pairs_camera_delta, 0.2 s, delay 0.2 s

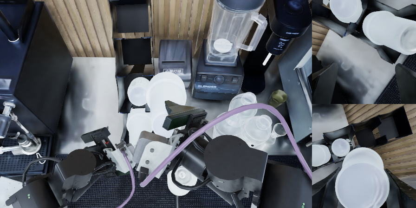R 14 28 508, -70 -48 53, 33 -87 -37, 56. L -115 101 709, 51 -48 72, 50 84 21, 77. Camera 948, -2 -45 -89

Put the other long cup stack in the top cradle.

R: position x=-46 y=-42 z=-1 rotation rx=+2.1 ry=-5.4 rz=+3.1 grip=-41 | L: position x=+9 y=+22 z=+11 rotation rx=+5.2 ry=+2.2 rz=+13.2 grip=-1
